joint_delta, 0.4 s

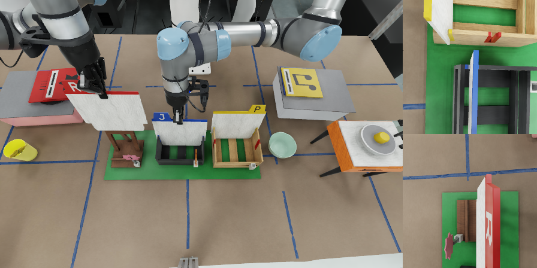R joints 52 -51 121 -122 115 144, 511 -233 353, 20 0 -98, -98 4 -20, 5. L joints -33 -151 -84 -82 -103 -155, 512 -26 183, 17 -1 -99, 98 -5 17, 5. Camera 853 14 801, -42 6 -91, 5 100 4

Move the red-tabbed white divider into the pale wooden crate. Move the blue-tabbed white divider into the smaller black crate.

R500500500500500500495 L501501502497501499495
